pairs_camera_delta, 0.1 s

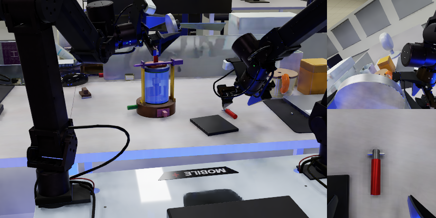R 211 -14 1162, -20 54 81, 95 -10 31, 78. L 18 -208 1028, 92 -25 30, 38 70 -60, 66. Camera 437, 1 -94 -35

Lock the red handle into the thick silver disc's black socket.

R: position x=+1 y=+2 z=+0 rotation rx=+0.0 ry=+0.2 rz=+0.0 grip=-3 | L: rotation rx=+0.1 ry=+0.0 rz=+0.0 grip=-40
